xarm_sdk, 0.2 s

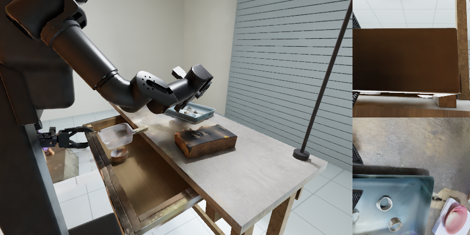R 497 -14 62, -3 67 -74, 91 32 25, 32. L 54 206 -107, 97 9 -20, 20 3 98, 73. Camera 60 -835 390, 42 82 -38, 89 -46 0
right.set_servo_cartesian([497.5, -14.3, 61.7, 161.3, -38.3, 121.4])
right.set_gripper_position(261)
left.set_servo_cartesian([54.3, 206.0, -106.6, 101.8, 0.3, 95.4])
left.set_gripper_position(602)

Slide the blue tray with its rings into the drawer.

right.set_servo_cartesian([496.3, -2.6, 50.0, 161.7, -38.3, 121.6])
right.set_gripper_position(267)
left.set_servo_cartesian([50.0, 205.5, -108.5, 102.3, 0.3, 95.4])
left.set_gripper_position(265)
